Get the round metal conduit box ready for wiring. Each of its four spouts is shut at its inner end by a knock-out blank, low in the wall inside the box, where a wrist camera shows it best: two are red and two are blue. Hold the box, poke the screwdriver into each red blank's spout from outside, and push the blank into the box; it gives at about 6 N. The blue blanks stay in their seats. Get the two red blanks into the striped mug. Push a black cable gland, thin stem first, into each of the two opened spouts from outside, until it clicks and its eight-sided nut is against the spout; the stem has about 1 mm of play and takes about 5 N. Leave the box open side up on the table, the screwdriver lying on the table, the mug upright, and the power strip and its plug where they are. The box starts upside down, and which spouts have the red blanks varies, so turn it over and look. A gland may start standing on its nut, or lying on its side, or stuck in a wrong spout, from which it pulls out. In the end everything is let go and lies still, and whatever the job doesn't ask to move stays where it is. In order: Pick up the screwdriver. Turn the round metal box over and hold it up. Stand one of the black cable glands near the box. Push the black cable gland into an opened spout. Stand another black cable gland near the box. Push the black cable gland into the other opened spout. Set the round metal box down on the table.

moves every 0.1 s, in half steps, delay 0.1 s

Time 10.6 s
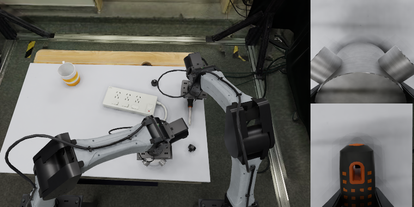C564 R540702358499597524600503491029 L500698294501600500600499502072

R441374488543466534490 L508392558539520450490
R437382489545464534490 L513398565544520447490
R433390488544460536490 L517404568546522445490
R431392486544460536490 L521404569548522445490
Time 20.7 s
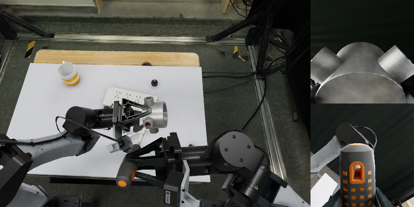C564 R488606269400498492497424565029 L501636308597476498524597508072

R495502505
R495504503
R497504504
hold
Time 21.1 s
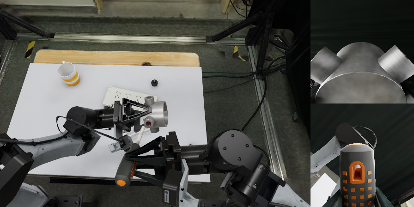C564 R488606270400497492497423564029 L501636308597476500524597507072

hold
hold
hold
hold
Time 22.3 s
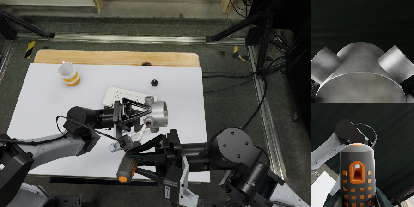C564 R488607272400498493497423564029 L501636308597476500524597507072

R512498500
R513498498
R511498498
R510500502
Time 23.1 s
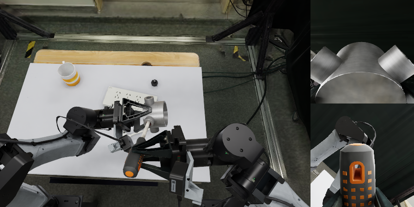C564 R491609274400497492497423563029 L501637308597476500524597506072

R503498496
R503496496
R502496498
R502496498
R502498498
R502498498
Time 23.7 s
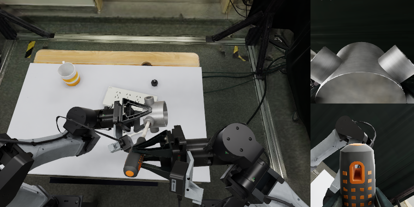C564 R491609274400497492497423563029 L501637308597476500524597506072

R502496498
hold
hold
hold
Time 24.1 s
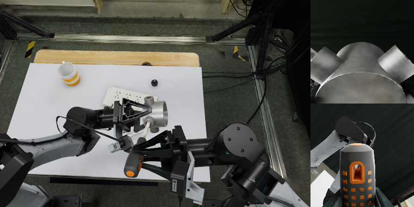C564 R491609274400497492497423564029 L501637308597476500524597506072

R501502504
R501506506
R503514517
R504520521
R502520521
R501520520
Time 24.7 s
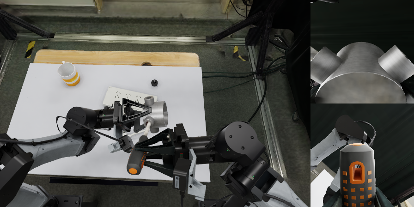C564 R492610275401497491497423563029 L501637308597476500524597506072

R500522524
R499526530
R496528534496506497490
R496526532497508495490 L501496496
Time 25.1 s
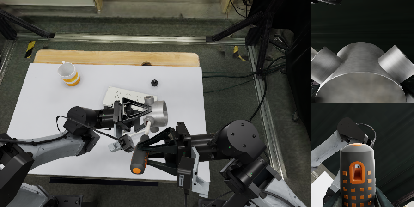C564 R493610276401495488496422562029 L501637309597476501524597506072

R496526534497508495490 L501496494
R496528536495510495490 L501496492
R496528536495510495490 L499494494
R496526534495512495490 L499496494
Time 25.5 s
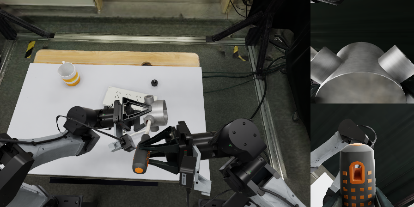C564 R494610276401494485496421561029 L501637309597476502524597506072

R494524533495512495490 L499496494
R494524533495514495490 L499496494
R494524535495514495490 L501496494
R494524533495514495490 L501496494
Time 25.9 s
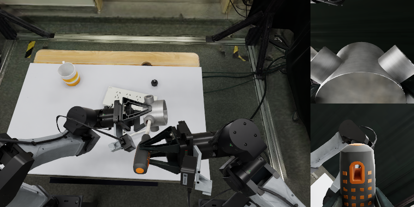C564 R494610276401494485496421561029 L501637309597476502524597505072

R494524533495514495490 L501496492
R495522530495512495490 L501494492
R495518528495512495490 L500490490504504499490
R496518524495512495490 L500488488507504497490
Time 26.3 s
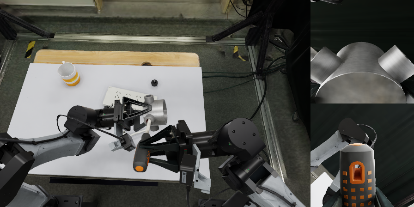C564 R494612278401494486496421562029 L501638310597477502523597505072

R498510514496508497490 L499490492504504499490
R501486482504494503490 L499496508
R505464460511484508490 L497500520494492501490
R505464460511484508490 L499500520494490501490
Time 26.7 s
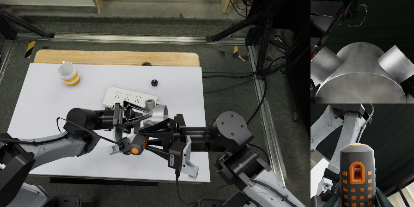C564 R493619286400500499499426568029 L501636306597476495525597508072

R504468466511484508490 L499502520494492501490
R503472472509488506490 L501504518494492501490
R501476482507490505490 L501506516494494501490
R500482490506494503490 L500504514496494501490
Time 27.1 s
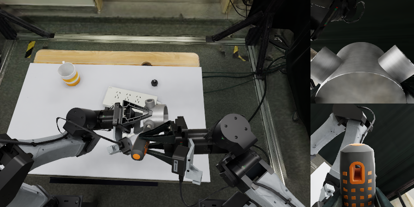C564 R493617283400498495498425566029 L501636306597476496525597508072

R499492496 L500502510
L499502506
R499502504
R499502504
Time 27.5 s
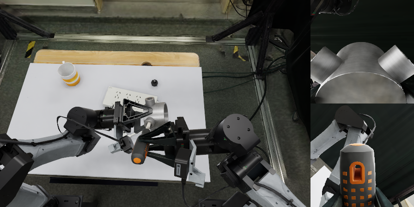C564 R493614281400497491497423563029 L501637308597476499524597506072

R499502504
R499502504
R499502504
R499504504
R499502504
R499504504
R499502504
R498500500
R497496493
R493484481
R491476468
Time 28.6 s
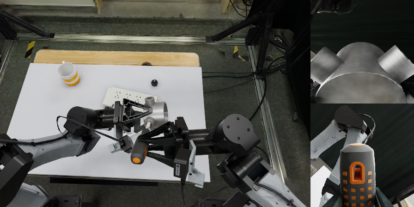C564 R493614281400497491497423563029 L501637308597476499524597506072

R492464454
R492460450
R494470462
R495478471
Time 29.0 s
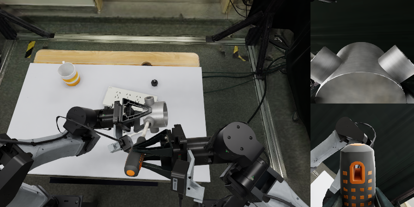C564 R491608273401496490497422563029 L501636308597476499524597507072

R494486479496504497490
R493494483494504497490
R496496485494504497490
R500496490494504497490
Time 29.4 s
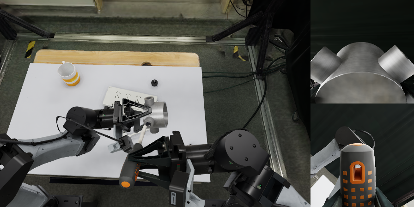C564 R489604269401496490497422562029 L501636308597476499524597507072

R501498492
R501500496
R503504496 L500500500478506500490
R501506496 L500500500455512500490
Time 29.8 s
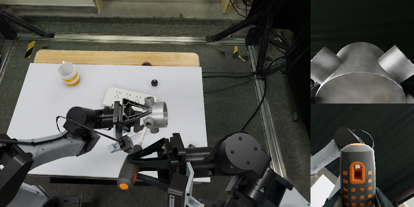C564 R489603268400496492498422563029 L501636308597476499524597506072

R501504496 L500500500415522501490
R503502494 L500500500384530502490
R504504501 L500500502362536502490
R503506505 L500500502349540502490
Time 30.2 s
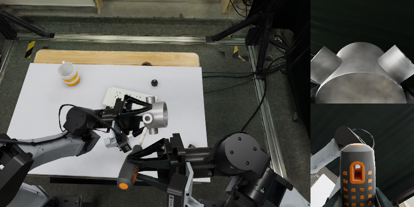C564 R489603268400497493498423563029 L501636308597476499522592469072

R504508511496496497490 L500500500349540502490
R504510515494496497490 L502500500354538501490
R502512514494496497490 L502500500382532502490
R498512510494494497490 L500500502398526501490
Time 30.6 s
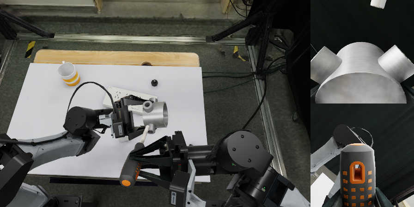C564 R490603270400497493498423563029 L501637308597476499511551414072

R498512510494494497490 L500500502411522501490
R499510508496494497490 L500500502437516501490
R497506504496494499490 L500500502459510501490
R498504500496494499490 L500500502478504500490
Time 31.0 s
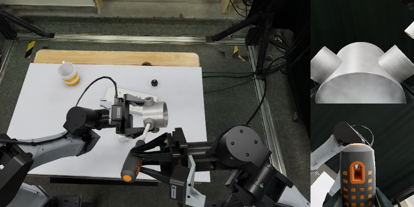C564 R490604271400498493497423564029 L501637308597476499502514401072

R498504500 L500500500488502500490
R498502502 L500498500494502499490
R497502504
R497502504
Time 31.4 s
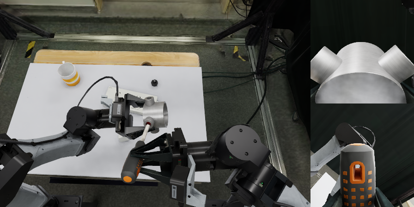C564 R490605271400498491495424565029 L501637308597476499500507400072

hold
hold
hold
hold
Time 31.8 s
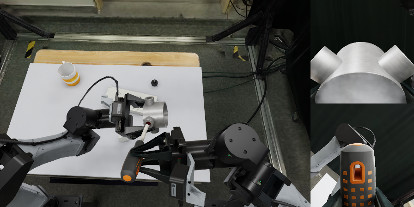C564 R490605271401498490495425565029 L501637308597476499500505400072

hold
hold
hold
hold
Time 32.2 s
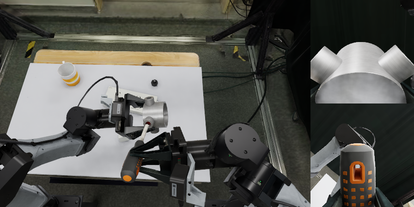C564 R490604271401498490495424565029 L501637308597476498500506400072

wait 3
R500504502
R500506502
R499510504
R501512506
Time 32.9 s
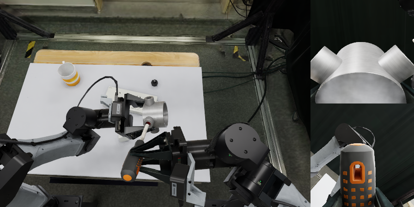C564 R490604271400498490495424565029 L501636308597475498500506400072

R501518508
R501520508
R501520506
R501518506
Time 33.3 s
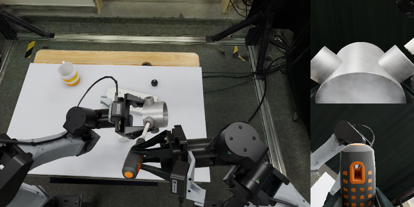C564 R491606273400498491496424565029 L501636308597475498500506400072

R501514506
R499514506
R499512504
R500512502
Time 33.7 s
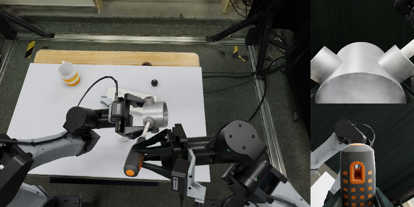C564 R491607274400498490496424565029 L501636308597475498500506400072

R500510500
R500510500
R498508500
R498510500
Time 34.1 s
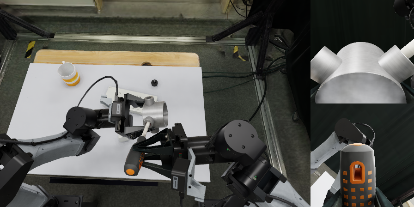C564 R491607274400497490496424565029 L501636308597475498500506400072

R498508500
R500506500
hold
hold
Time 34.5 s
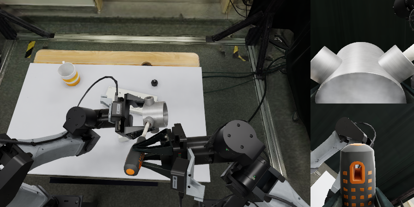C564 R491608274400498490495424565029 L501636308597475498500507400072

hold
R501504504
R501508506
R503516517
R504520523
R504518521
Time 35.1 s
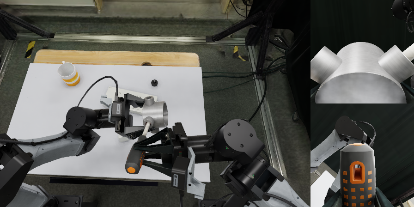C564 R492609275401497490495424565029 L501636308597476498500506400072

R502518521
R502520523 L498496498
R501522527 L499494496
R501524531496506497490 L499494494
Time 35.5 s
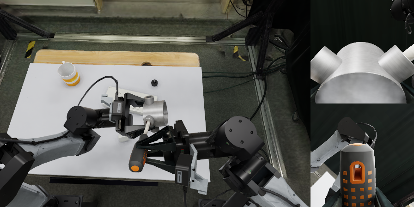C564 R493610276401496487494423564029 L501637309597476500501505400072

R499524530497508495490 L499494492
R498524532497510495490 L499494492
R500526536497512495490 L499494492
R498524534497512495490 L499494492
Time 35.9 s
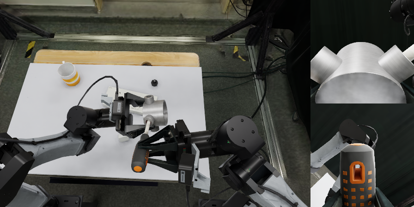C564 R493610276401495484494422563029 L501637310597476501502505400072

R498522534495512495490 L499494492
R496522536495514495490 L499494492
R496522536495514495490 L499494492
R496522536493516495490 L499494492
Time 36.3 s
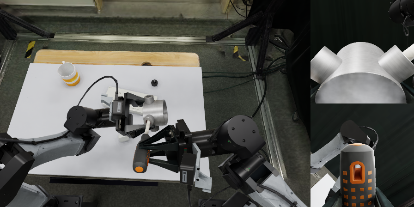C564 R494610276402495483493422562029 L501637310597476501502505400072

R496522536493516495490 L499494492
R496522534493516495490 L499494492
R496522534493514495490 L499494492
R496516526495512495490 L501496494
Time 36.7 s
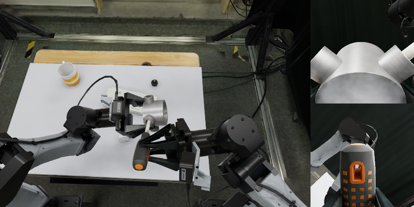C564 R493613280401496487495423564029 L501637309597476499500506400072

R499494494 L499502508
R504470466511488506490 L499506520491492503490
R504468466511488508490 L498508522491490503490
R503472470509488506490 L499508518491492503490
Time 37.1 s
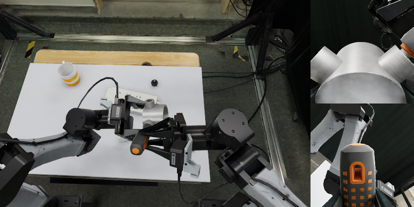C564 R493618285400500496497427569029 L501636306597475494497510401072

R502476476507490505490 L501508518491492503490
R501480484507492505490 L501508516491494503490
R499486492506494503490 L500506512494494501490
R501490496 L499502508
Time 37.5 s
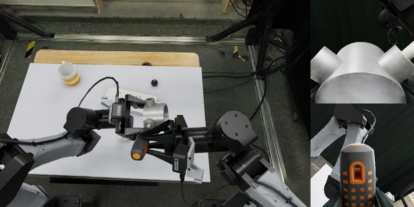C564 R493615282400499492496425566029 L501636307597476497499507400072

R500494500 L499502504
hold
R499504504
R499504506
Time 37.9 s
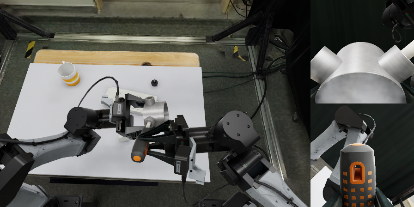C564 R493614282400498490495424565029 L501637308597475499500506400072

R499504506
R499504504
R500504502
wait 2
R499498496
R497494491
R495484481
R493476470
R491462456
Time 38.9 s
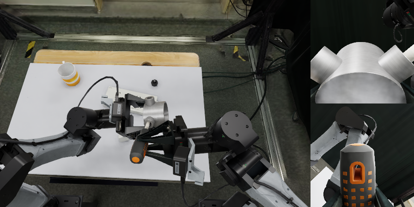C564 R492613281401498490495424565029 L501636308597475499500507400072

R491456446 L500506500
R490454443 L500506500
R490460452 L502506500
R493476470494510497490 L502508500
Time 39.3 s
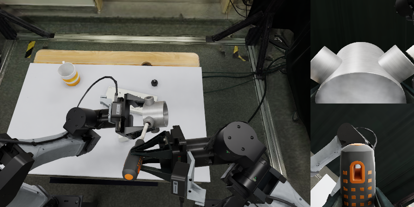C564 R490605271401497487494423564029 L501636308597474499501508400072

R498490489491514492490 L502506500
R504510511484520489490 L502506500
R508520526480524488490 L502506498
R516536539472530485490 L490506508500496502490
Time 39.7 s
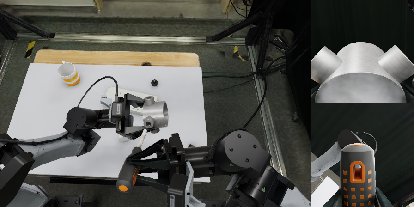C564 R489603268400499490495425566029 L501636308597475499501507400072

R522548550467534482490 L479508517500492502490
R523558557463536481490 L455512535498482502490
R524568563461536479490 L439512546500474500490
R519568554465532482490 L440506542502474498490
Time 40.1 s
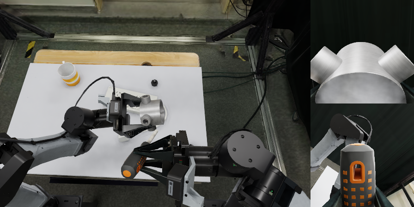C564 R492606273400504504500433574029 L497640312597478505506503400072

R518570550467530482490 L436498542505472497490
R518568546468528484490 L434492543507470495490
R522564547468528484490 L425492548509466495490
R518554538473522489490 L441486538509472495490
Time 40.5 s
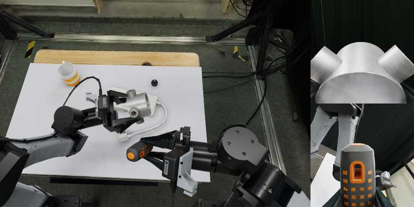C564 R494613279402512515506441581029 L488644318597480517517500402072

R518554536473522489490 L441486536511472496490
R518558538471522489490 L439488536511470496490
R521564544470526487490 L425494544509466497490
R516556535474522487490 L441488536511472496490
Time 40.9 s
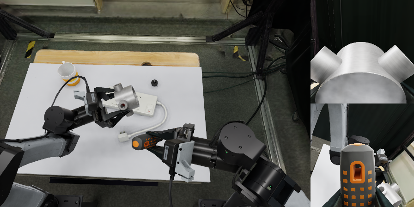C564 R497618286405519526513450586029 L477647326592482534534498406072

R514560535474522487490 L441486536511472496490
R516564539472522487490 L437486536513472498490
R520568546470526487490 L424494542510466500490
R518560538473522489490 L437492534510472500490
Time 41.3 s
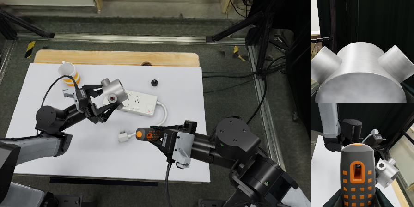C564 R499624291409527533520458588029 L467649333587483547547497412072

R518562536473522489490 L440492532510472500490
R518562536473522489490 L437494534508472499490
R521568542472526487490 L424500542508466499490
R519560534473522489490 L437498534508472499490
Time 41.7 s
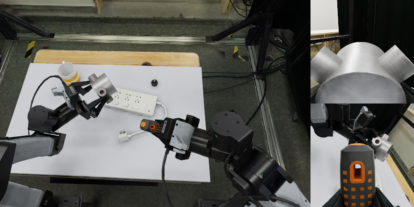C564 R501630298415535540528465590029 L457651338579484559560497420072

R520560534473522489490 L439502534508472501490
R522560534473524489490 L435508535506472503490
R525566541471526489490 L421512543504468503490
R521554530477520492490 L435508533504472503490
